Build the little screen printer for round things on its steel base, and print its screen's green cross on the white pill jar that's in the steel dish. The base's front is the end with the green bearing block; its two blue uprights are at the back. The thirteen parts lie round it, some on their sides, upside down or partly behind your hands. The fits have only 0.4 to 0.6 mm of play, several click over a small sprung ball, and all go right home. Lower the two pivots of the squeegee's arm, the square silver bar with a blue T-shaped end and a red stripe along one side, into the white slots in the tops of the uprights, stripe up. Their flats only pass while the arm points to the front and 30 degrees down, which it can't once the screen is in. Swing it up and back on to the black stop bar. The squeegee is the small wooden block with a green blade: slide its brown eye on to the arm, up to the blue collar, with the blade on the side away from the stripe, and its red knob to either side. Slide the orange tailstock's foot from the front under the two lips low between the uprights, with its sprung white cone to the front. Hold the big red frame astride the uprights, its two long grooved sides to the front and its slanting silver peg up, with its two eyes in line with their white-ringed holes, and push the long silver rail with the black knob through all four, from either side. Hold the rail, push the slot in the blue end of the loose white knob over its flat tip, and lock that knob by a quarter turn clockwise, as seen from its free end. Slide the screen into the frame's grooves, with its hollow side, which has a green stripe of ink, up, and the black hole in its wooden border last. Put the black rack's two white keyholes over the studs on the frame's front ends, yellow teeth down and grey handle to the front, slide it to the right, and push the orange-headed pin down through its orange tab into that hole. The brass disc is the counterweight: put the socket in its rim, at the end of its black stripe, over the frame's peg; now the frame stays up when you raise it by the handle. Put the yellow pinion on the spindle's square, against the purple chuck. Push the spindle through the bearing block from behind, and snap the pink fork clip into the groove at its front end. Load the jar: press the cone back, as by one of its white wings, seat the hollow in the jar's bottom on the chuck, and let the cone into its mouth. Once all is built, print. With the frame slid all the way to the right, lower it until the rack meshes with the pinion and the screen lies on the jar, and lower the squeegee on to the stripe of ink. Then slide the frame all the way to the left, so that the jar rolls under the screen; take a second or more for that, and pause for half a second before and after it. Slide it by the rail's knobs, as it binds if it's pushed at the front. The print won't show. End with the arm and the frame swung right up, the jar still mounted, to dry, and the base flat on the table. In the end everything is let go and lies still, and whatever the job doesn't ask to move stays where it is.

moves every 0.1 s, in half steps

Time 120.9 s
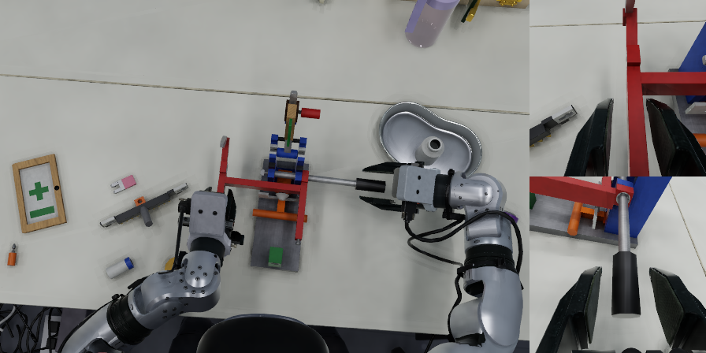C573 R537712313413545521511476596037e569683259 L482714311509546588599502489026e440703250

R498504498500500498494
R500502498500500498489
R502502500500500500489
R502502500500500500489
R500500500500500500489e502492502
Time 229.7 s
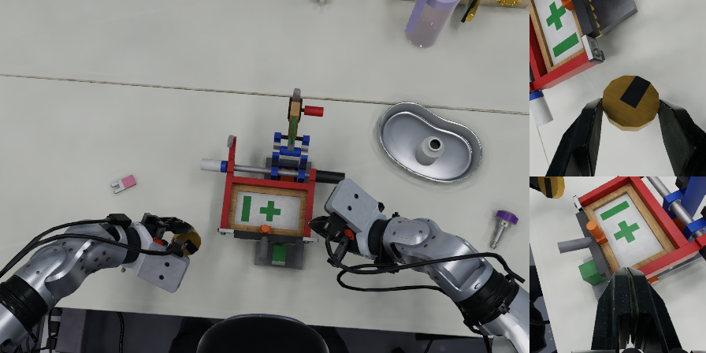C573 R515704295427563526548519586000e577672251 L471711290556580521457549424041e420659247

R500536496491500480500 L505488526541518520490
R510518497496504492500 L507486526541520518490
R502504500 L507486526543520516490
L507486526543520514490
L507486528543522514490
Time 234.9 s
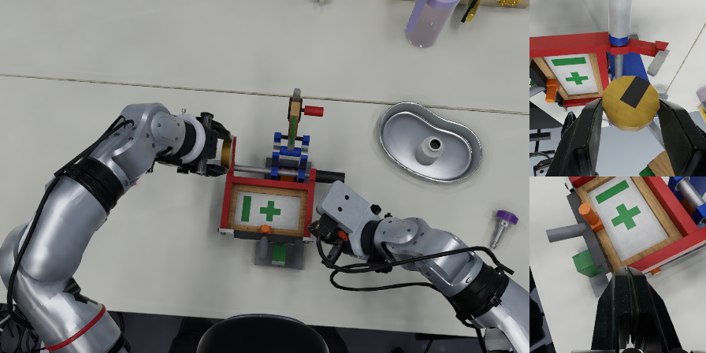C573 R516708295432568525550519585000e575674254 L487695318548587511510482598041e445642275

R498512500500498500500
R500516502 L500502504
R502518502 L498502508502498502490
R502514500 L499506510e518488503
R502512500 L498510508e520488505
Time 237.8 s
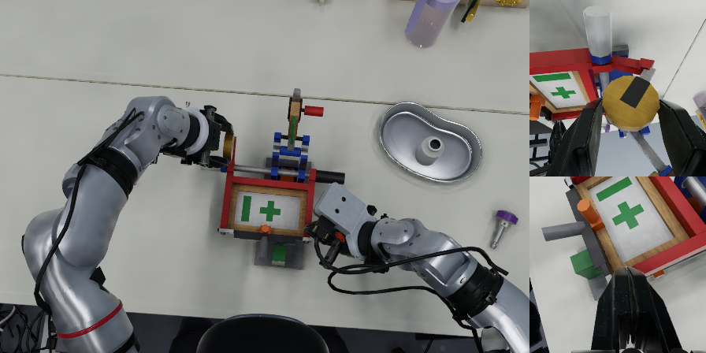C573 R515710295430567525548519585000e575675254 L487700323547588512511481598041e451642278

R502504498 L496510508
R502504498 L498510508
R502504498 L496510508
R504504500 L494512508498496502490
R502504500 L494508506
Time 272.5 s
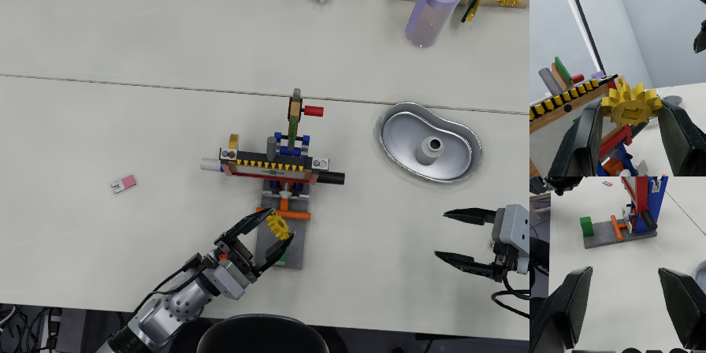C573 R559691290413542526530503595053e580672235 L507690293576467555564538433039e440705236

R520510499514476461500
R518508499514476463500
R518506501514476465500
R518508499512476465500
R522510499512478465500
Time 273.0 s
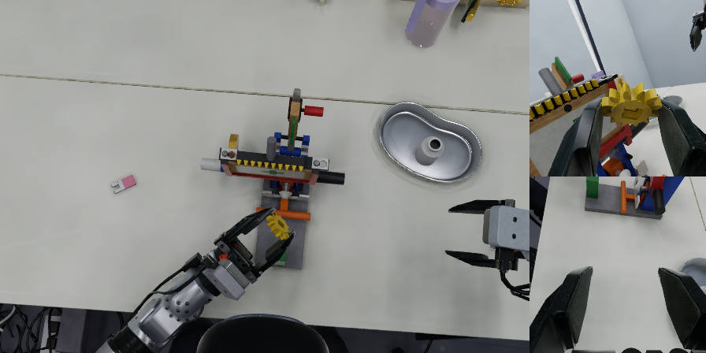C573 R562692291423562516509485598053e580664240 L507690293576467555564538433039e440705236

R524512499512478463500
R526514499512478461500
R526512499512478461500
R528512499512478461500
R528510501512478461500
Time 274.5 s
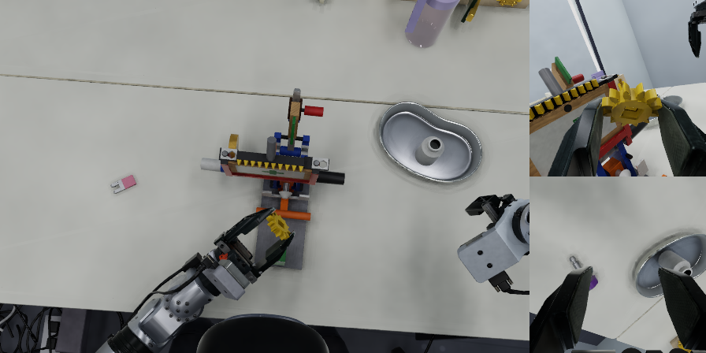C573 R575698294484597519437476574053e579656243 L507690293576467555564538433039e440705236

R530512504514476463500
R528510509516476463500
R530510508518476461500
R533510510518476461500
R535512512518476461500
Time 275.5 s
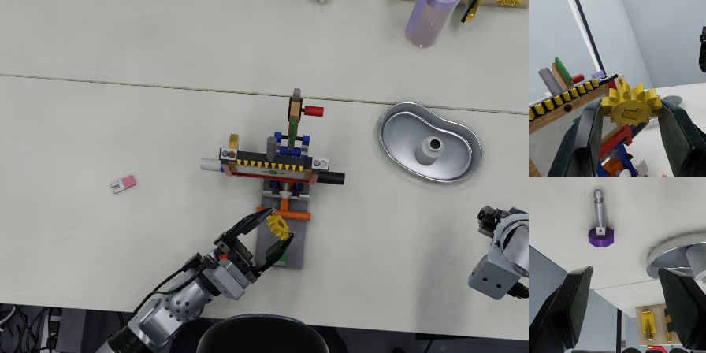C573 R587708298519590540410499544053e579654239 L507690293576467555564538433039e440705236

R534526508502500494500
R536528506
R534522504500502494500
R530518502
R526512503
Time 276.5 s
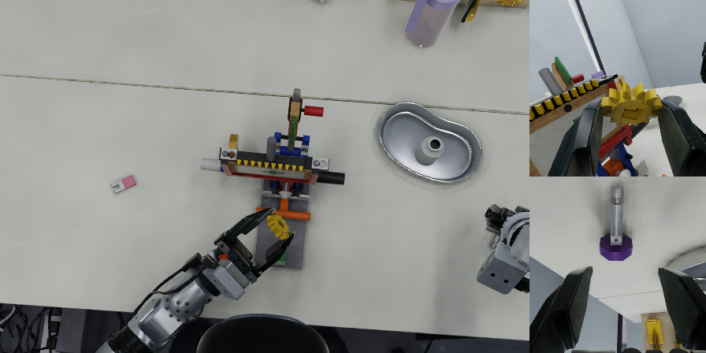C573 R594717301519589540410500544053e580660242 L507690293576467555564538433039e440705236

R514500499
R510498497
R510496499
R510496499
R510498499
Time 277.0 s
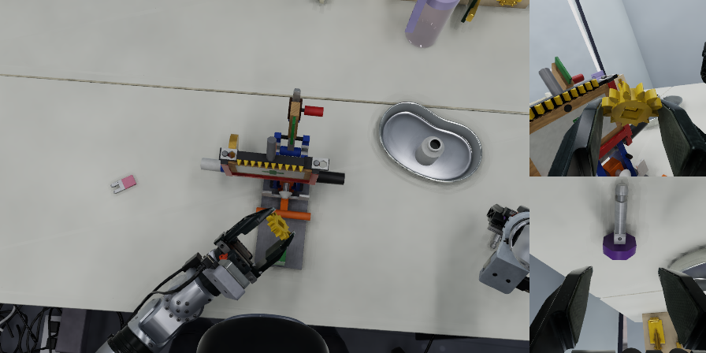C573 R595717301520589540410500544053e580661242 L507690293576467555564538433039e440705236

R506498498
R504498500
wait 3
R504512506
R509526512
R513536515
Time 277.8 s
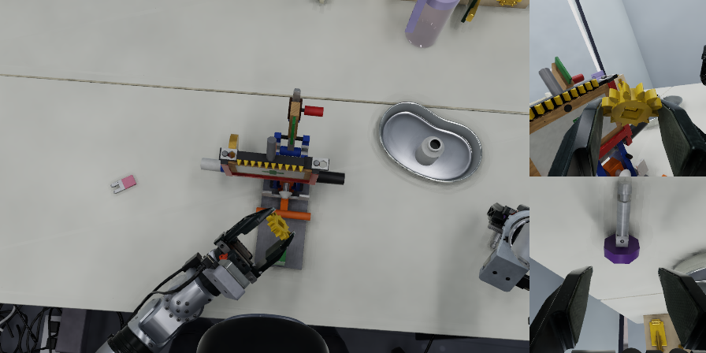C573 R595720302520589541410500544053e580663244 L507690293576467555564538433039e440705236

R515536515
R515528511
R510522507
R506516506
R502512506
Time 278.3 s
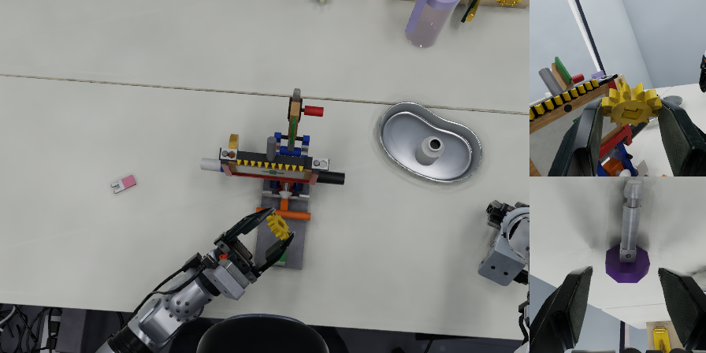C573 R598725304521589540411501545053e579667247 L507690293576467555564538433039e440705236

R502508504
R500506504
R500504502
hold
R498502502500498502460
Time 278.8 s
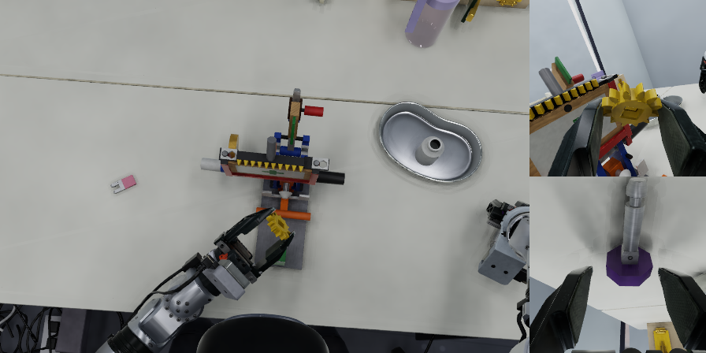C573 R598726305521589541411501545046e578668248 L507690293576467555564538433039e440705236

R498502500500498500460
R498502500500498500460
R496502500500498500469
R498502498500500500469
R498502498500500500469
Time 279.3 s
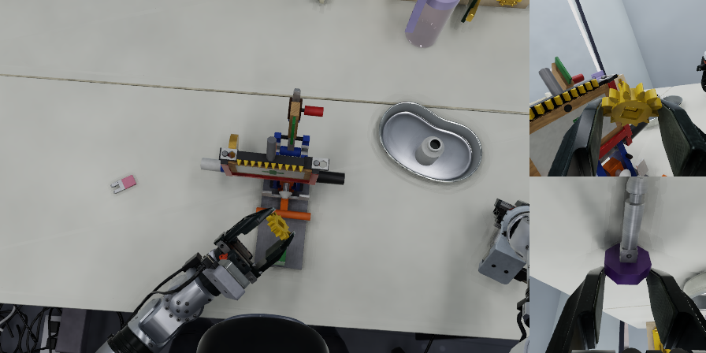C573 R598725305521589541410501544032e579668248 L507690293576467555564538433039e440705236

R498494498
R500486498
R500466498
R500446502
R496454506
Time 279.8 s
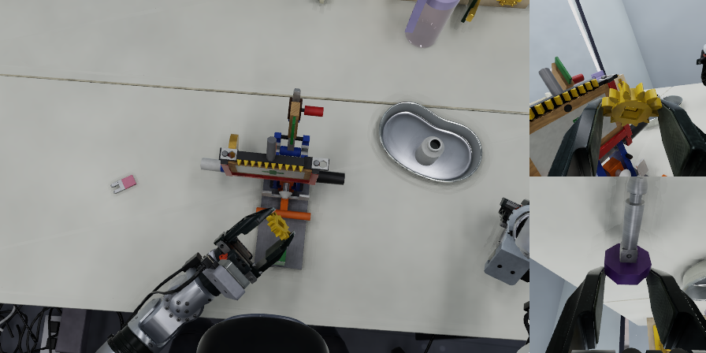C573 R599720304522589540410502544032e579665247 L507690293576467555564538433039e440705236

R494478504
R496492504
R498490506
R500492504
R498492506
R498492506
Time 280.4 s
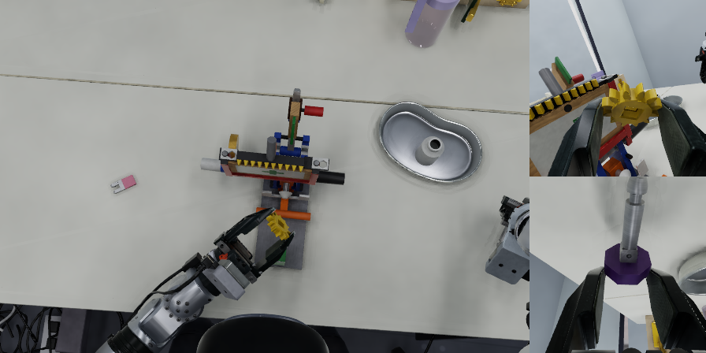C573 R598719304521589540410501544032e579664247 L507690293576467555564538433039e440705236

R500494504
hold
hold
hold
R496492500504498506490 L500494498492502498490
R492486500509496512490 L498486498486504499490
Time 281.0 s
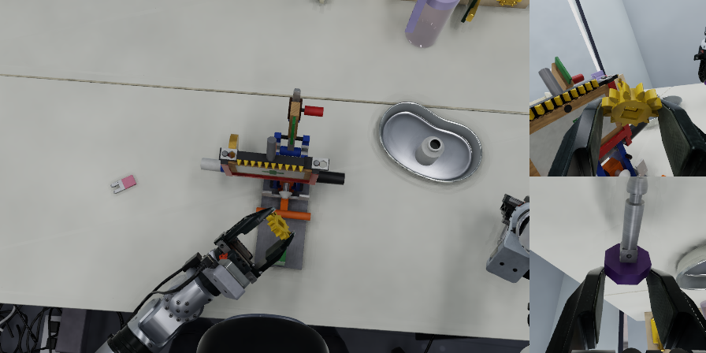C573 R598717305519589542410499544032e579663246 L507689293577468555564536432039e440705236

R470478498517492521490 L494478492472506495490
R452474496521488529490 L488476491462508494490
R428470500526486535490 L485478485455512490490
R416468504528484537490 L483482483455514488490
R410470503528486537490 L481490483455514486490
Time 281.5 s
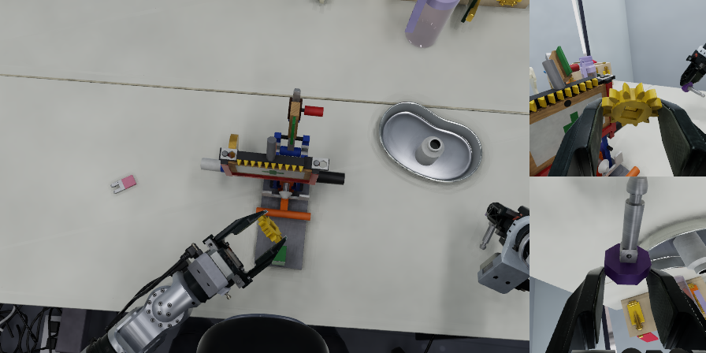C573 R587712302497583556410474534032e579656239 L504685291579479557560511421039e434701234

R408472501530486535490 L479492483457514486490
R436482501521490525490 L485494487471510489490
R438488497517492525490 L485496487473508489490
R432486493517492527490 L483500485471510487490
R443490491513494521490 L485502489475508489490
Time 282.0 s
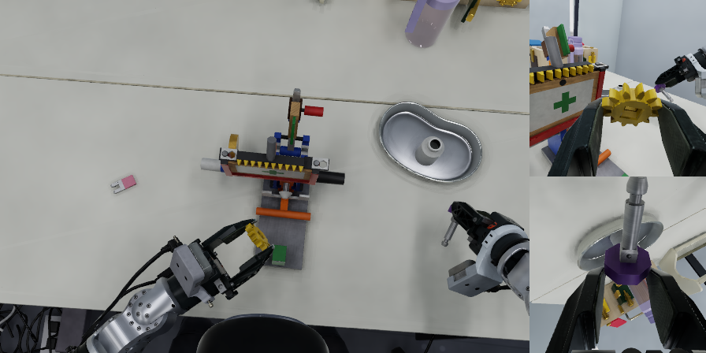C573 R571706302476570568415452520032e577648235 L500685288582486556554486417039e429696231

R441492489515494523490 L485500489475508487490
R433490489517492527490 L483502487471510483490e478468491
R445492487513494523490 L483502487475510487490e478470493
R441492487513494523490 L481502489477508483490
R435492485515494525490 L479506489473508481490
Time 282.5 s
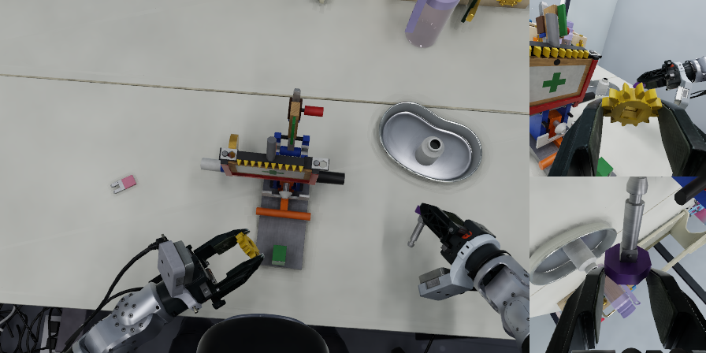C573 R557702301461555574424436507031e576646235 L497685284584487552545465418039e426691229

R443494487513494521490 L482506491477506483490
R441494487513494523490 L482506491477508481490
R433492485515492525490 L479510489475508479490
R441494485513492521490 L482512491479506483490
R439494485515492521490 L482512491479506481490
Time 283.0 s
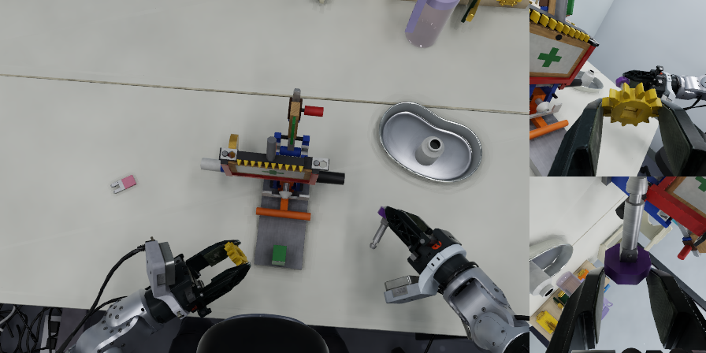C573 R544698299449537577436424494031e578649235 L493687282585484550534445424039e425687225

R431492483515490525490 L479512489477508477490e494486492
R437494485513492521490 L482512491479506481490
R437490485515490521490 L484516491479506479490
R429490484517490523490 L483518489477506475490
R439492483513490519490 L484518491479504479490
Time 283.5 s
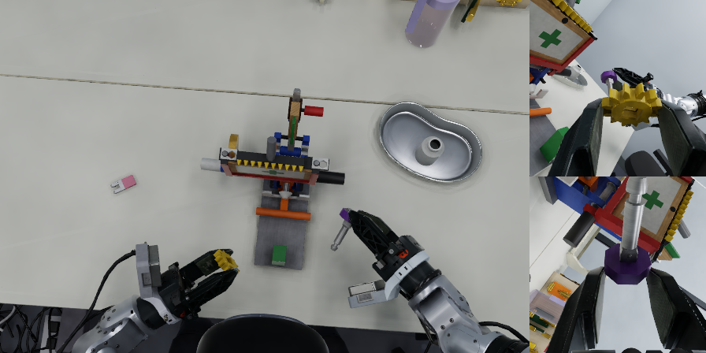C573 R529695298439517577451415480031e580660237 L490690280585477548520430432039e424686224

R437488483515490519490 L486520491479504477490
R429488482517490523490 L486522491477504473490
R439490483515490521490 L488520493481504477490
R439488483517490521490 L488518493479504475490
R431486481519488523490 L488520493476504469490
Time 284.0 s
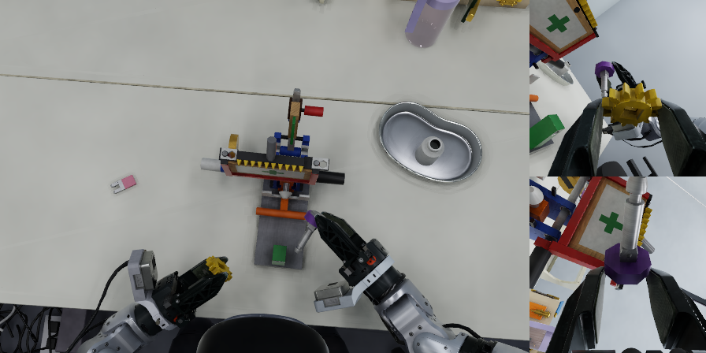C573 R516692296433496574468412466031e579675239 L487693278581468550503419442039e426688222

R441486483515490519490 L492516494481502477490
R445488483517490517490 L496512500483502475490
R443486483517488521490 L500508502483502473490
R443486483515488521490 L500508504483500475490
R455488482515490519490e466552500 L500508500489500487490
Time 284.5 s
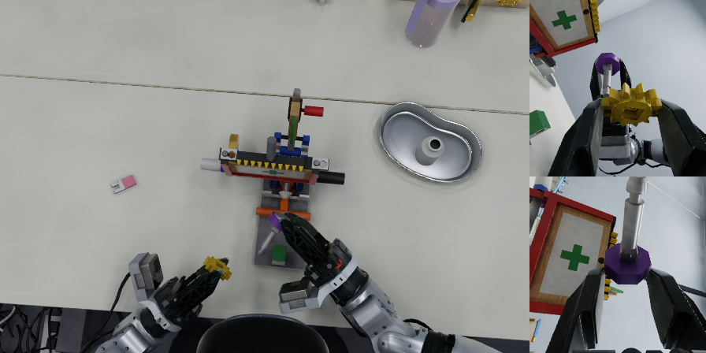C573 R505689295431477569483413454031e573690242 L486694279574459553487414451039e428692222

R459488482515490519490e466548498 L500506498494502494490
R461488484515490517490 L500504496
R467488486513492513490 L500504496e509506488
R473490485509492512490 L500504496e511508485
R475490483509492514490 L500504498
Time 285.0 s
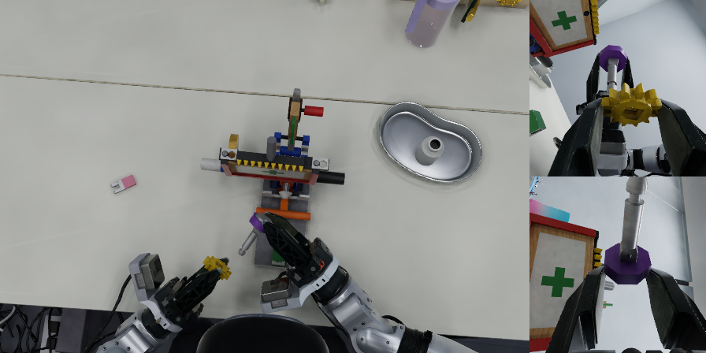C573 R499688294431465564493416447031e567697243 L486694279573457554484413453039e430693221

R475490483511490515490 L502504498
R475490483513490517490
R475490483513490517490
R479492485509490516490
R485494487504492510490
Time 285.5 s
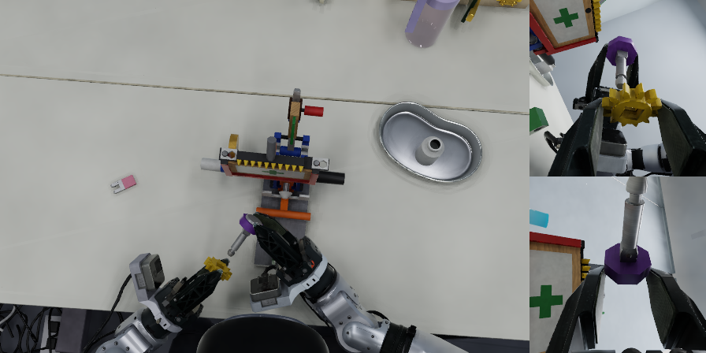C573 R496686293433454558503420439031e563700244 L486694279573458554485413453039e430693221

R489496487500494506490
R489494487500496506490
R489492487500496506490
R489494487500496506490
R493494488
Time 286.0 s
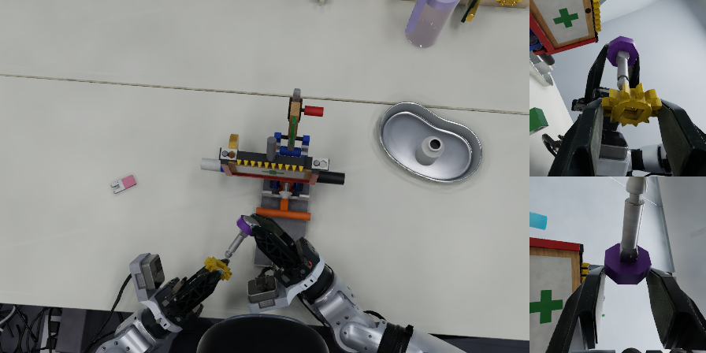C573 R495686292433453557505420440031e562701244 L486694279573458554485413453039e430693221

R496494490
R498498494
hold
hold
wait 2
L502498504
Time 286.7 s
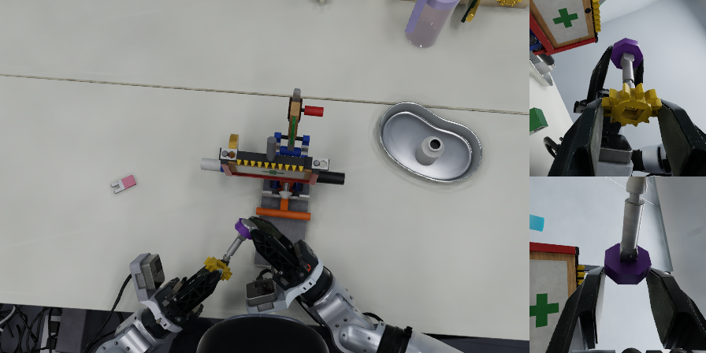C573 R495686291433452556506421439031e562701244 L486694279573458554485413453039e430693221

L506496508502500500490
L508496510
L506496508
L506498506
L506496504
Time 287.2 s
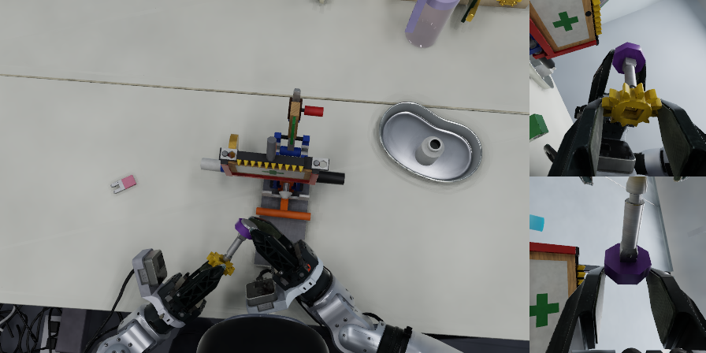C573 R495686291433452556506421439031e562701244 L487694280573458554486413452039e431695221

L506496504e510510496
L506496504e512510495
L504496506
L506496508
L506494508
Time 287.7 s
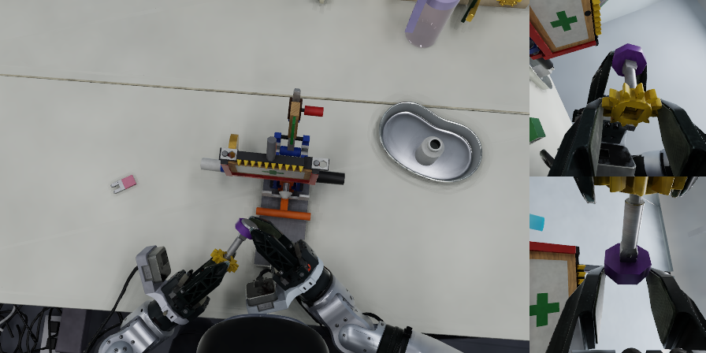C573 R495686292433452556506421439031e562701244 L489693282573458554485413453039e432696221

L504494506
L502496504
hold
hold
hold
R498500498498498500490 L502494504
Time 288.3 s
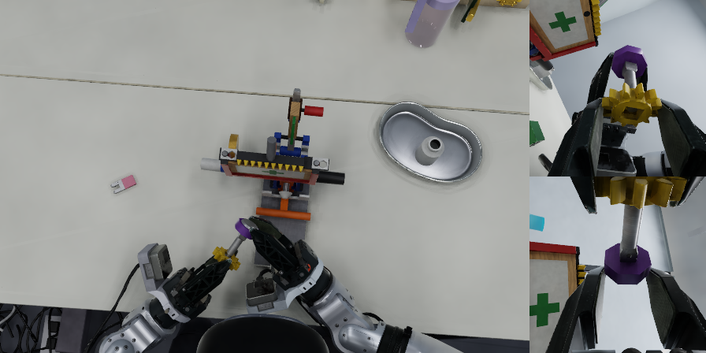C573 R495686291433452556506421439031e562701244 L489692282574459553486413452039e432697222

R496504496 L504488508502500498490
R496502498 L507488512
R498500500 L509490514
R502500502 L509492512
L508494510
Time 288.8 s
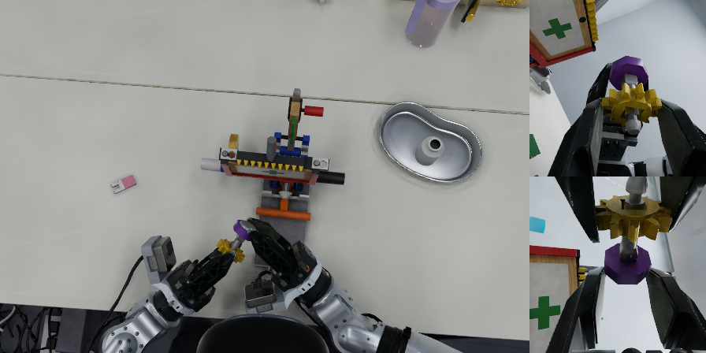C573 R494686291432452556507420440031e562701244 L491690284574458553486414451039e433698224

R504498504 L510494509
R504496504 L508494510496502498490e514514501
R504496504 L506496506e512510497
R502496504
R502496504
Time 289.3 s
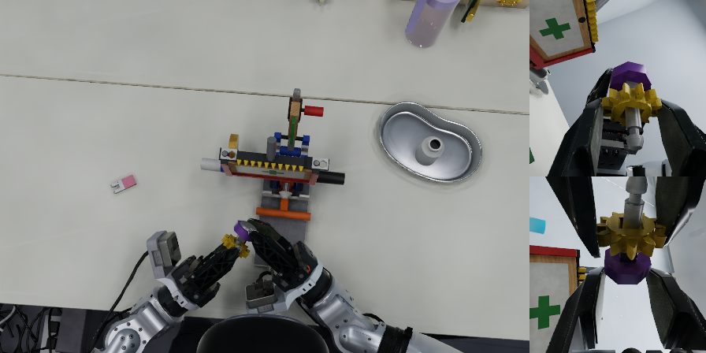C573 R494686291432452556507420440031e562701244 L493690286574458553485413453039e435700224

R502496506
R502496504
hold
hold
hold
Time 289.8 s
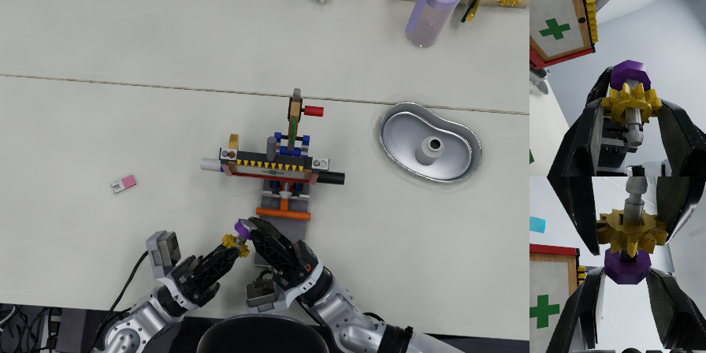C573 R494686291432452556506420440031e562701244 L492690286574458553485413453039e435700224

hold
L502498502
L504496504500498502490
L504496506
L504496506
L504496506
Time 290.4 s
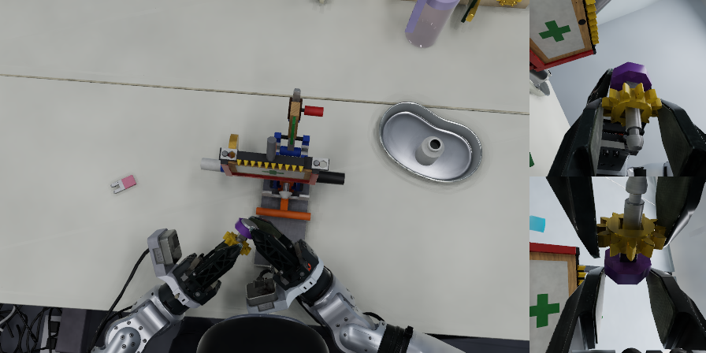C573 R495686292432452556506420440031e562701244 L493689287574459553486413453039e435700225

L504496506
R498502498 L506494506e516512499
R498504496 L506492508e518514499
R496504496 L506492508502500498490
R496506494 L506492506
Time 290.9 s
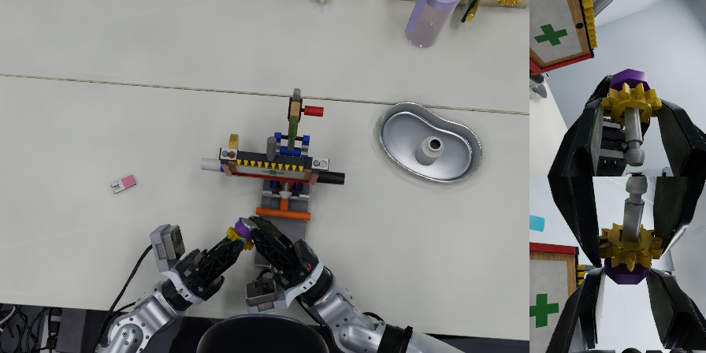C573 R495685292433452556507420440031e562701244 L494688288573458554485413453039e437702225

R494508492500496498490 L504492506
R492512490498494496490 L504490506504498500490
R489510489498494496490 L502490504
R490510491498494498490 L502492504
R490510491498494498490 L500492502
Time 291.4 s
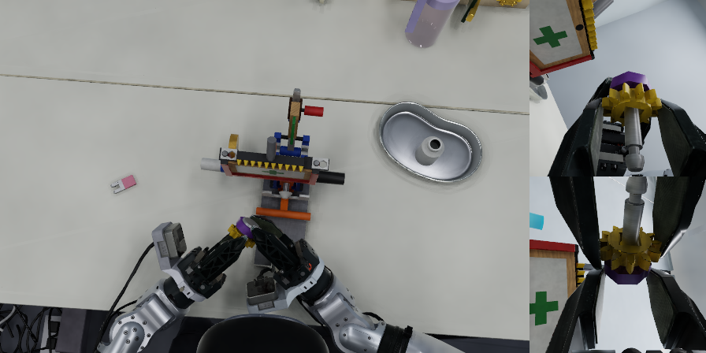C573 R495685292433451557506421439031e562701244 L495687289573458554485413453039e438703226

R490510491498494498490 L500492502
R494508494 L500496502502500500490
R496504498498498498490 L502500500
R498502500 L502502500e514508493
Le514508495
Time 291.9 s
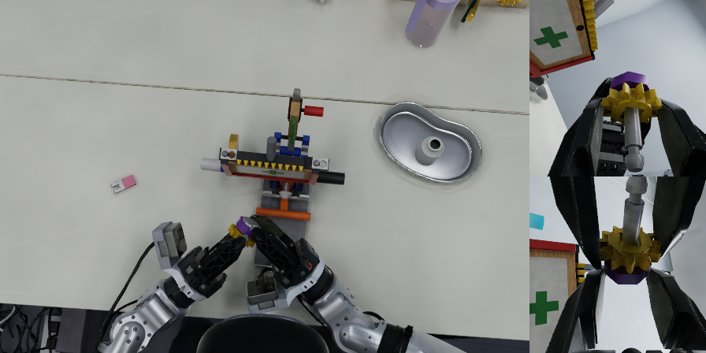C573 R495686292433452556506421439031e562701244 L495688289573458554485413453039e438703226

hold
R498502496
R498502496
R498502498
hold
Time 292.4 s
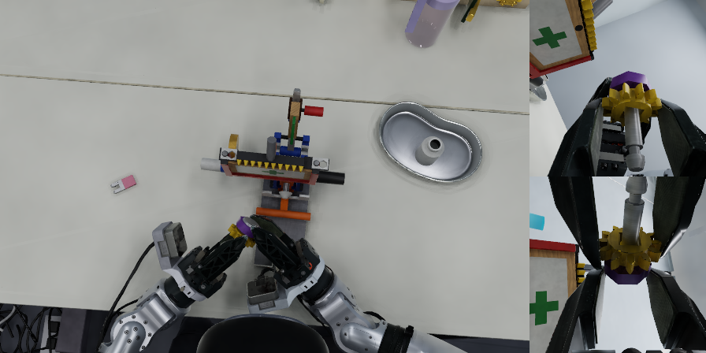C573 R495686292433452557506421440032e562701244 L495687289573458554485413452039e439704225

hold
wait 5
R496504496 L502496502
R494506492 L502494504500502500490
R492506490500496498490 L502490506
R489506489500494498490 L502486506504502498490
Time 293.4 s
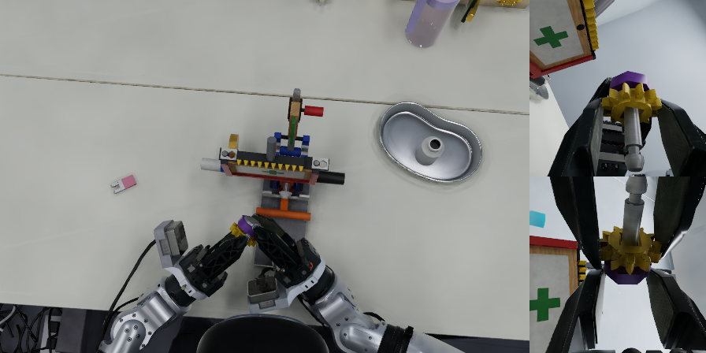C573 R496686292434452558505421439032e562701244 L495688289574459553486413453039e440704226

R487508487498492498490 L500486504
R485508487498492498490 L500486504504500496490
R485508487498490498490 L498486502504500496490e512508499
R485508487498490498490 L498486502504500496490e510506499
R487504489498492498490 L498490500
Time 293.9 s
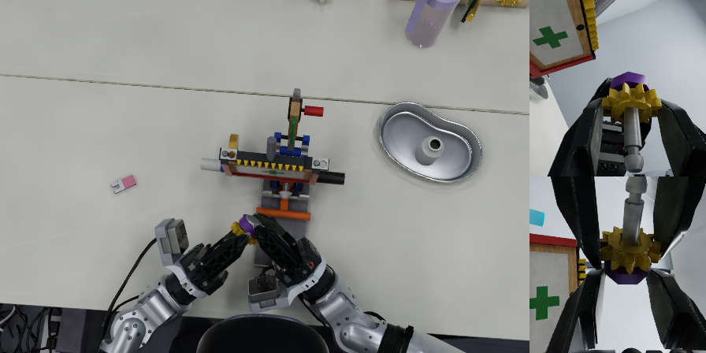C573 R496686293434452558505421439032e562701244 L496688290574459553486413453039e441704226

R492502492500496500490 L500494500502500498490
R496498496 L500498500
R496498496 L500498500500500498490
R496500496
R496498496
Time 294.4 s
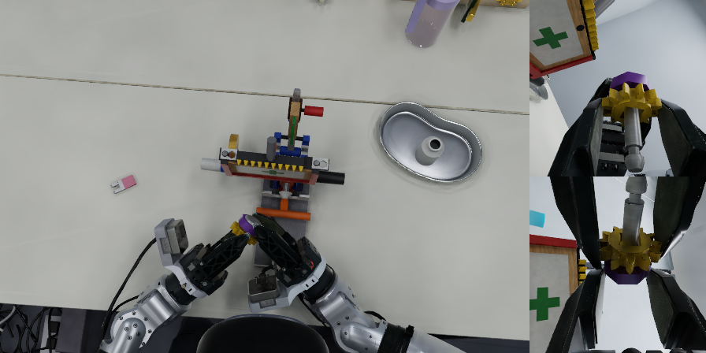C573 R496686293434452557505421439032e562701244 L495688290574459553486413453039e441704226

R496498496
R496498494
R496498494
R496498494
R496498494
R496498494
R496498494
R494498494
R496498494
R496498494
R496498494
R496498494 L500498498
R496498494 L498498498
R496498496 L498498496
R496498496 L498500496
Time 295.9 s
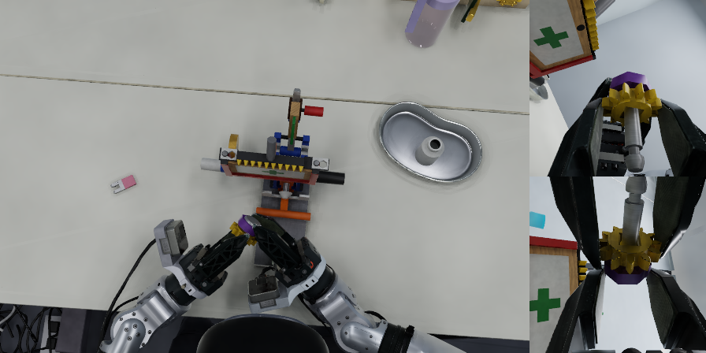C573 R496686292433452557506421440032e562701244 L495688289574459553485413453039e441704226

R496498496 L498498496
R498498498
hold
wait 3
L500498500500500500514
L500500500500500500507
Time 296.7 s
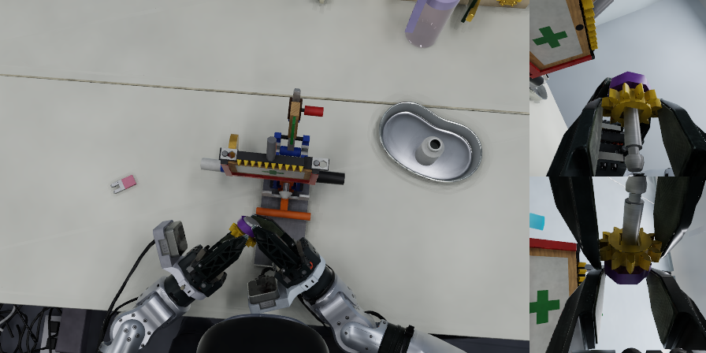C573 R495686292433452556506421439032e562701244 L495687289574458553485413452044e440704225

L496502496500500500505
L494510492
L491512488
R502496504 L491514488
R504496504 L491514488
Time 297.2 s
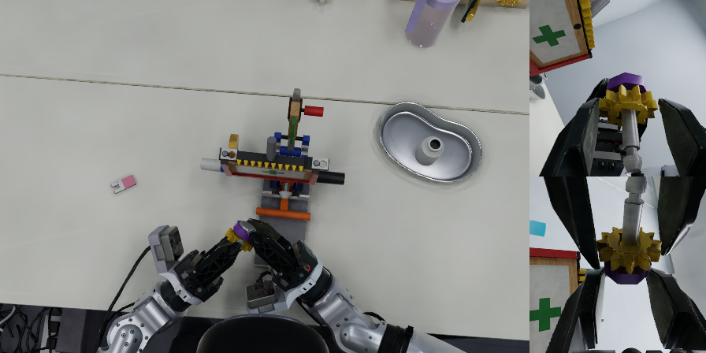C573 R494686291431452554508420440031e562701244 L493688287573457553484414452046e440703223

R506496508502508500490 L491516488
R508498510502508500490 L492514492
R508500510500506500490 L494510498e508502492
R506504506 L496508500498498502471e508502494
R504502504 L496508500498498502471
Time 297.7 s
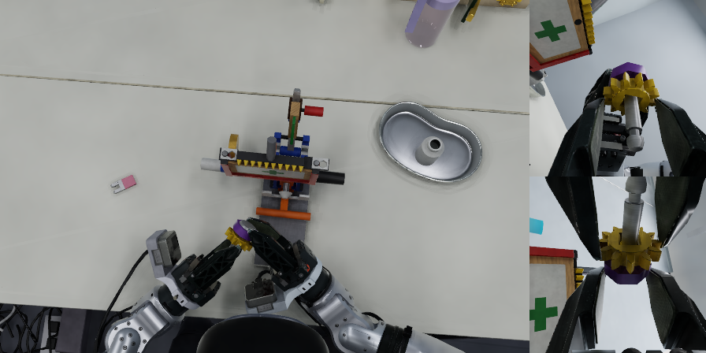C573 R494686291432452555507421439031e562701244 L493689286573457553483414452039e440703222

R504502504 L498508500498500504479
R504502504 L498508500498500504479
L498506500498500502479
L500502504
L504498506
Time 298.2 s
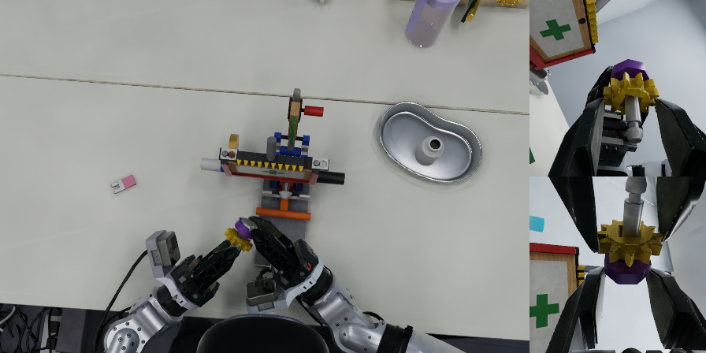C573 R495686292433452556507421440031e562701244 L492690286574458553485413453039e440703222

R498502498 L504496508
R496502496 L504494506
R494502492500498498490 L504492506502498498490
R492502490500496498490 L504490506
R489502489500494498490 L502488504
